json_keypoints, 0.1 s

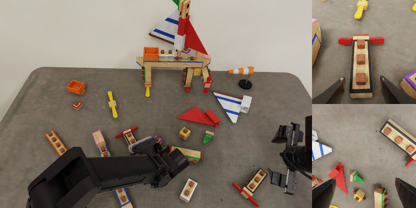R 276 -320 183, 48 3 -88, -85 25 -46, 75. L 359 70 45, 74 43 -52, 50 -87 -1, 45. Camera 6 11 716, 65 0 -76, 2 -100 1
{"right": {"points": [218.6, -323.5, 288.1, 316.6, -332.3, 204.5, 235.3, -308.6, 160.9]}, "left": {"points": [270.6, 18.7, 107.5, 375.3, 41.6, 44.3, 342.7, 98.4, 44.9]}}

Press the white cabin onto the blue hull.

{"right": {"points": [218.5, -323.4, 287.9, 317.3, -332.4, 204.8, 234.6, -308.3, 160.4]}, "left": {"points": [253.3, 5.3, 123.0, 355.8, 27.4, 56.2, 324.4, 84.5, 58.6]}}
